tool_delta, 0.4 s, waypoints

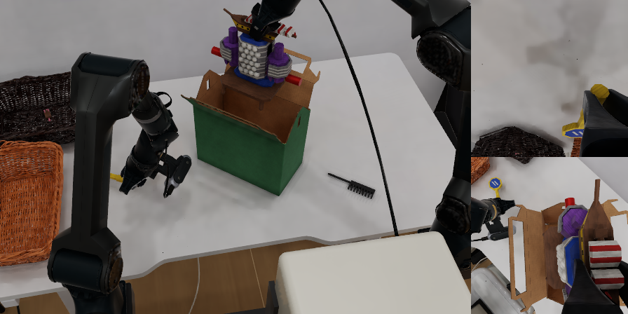R 48 589 802, -38 90 22, 51 1 86, 26. L -230 934 704, -36 92 13, -35 0 -94, 14. Camera 989, 0 77 64, 100 0 0

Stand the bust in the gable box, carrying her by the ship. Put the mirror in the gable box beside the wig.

R525501490495512502474 L500500500500500500486
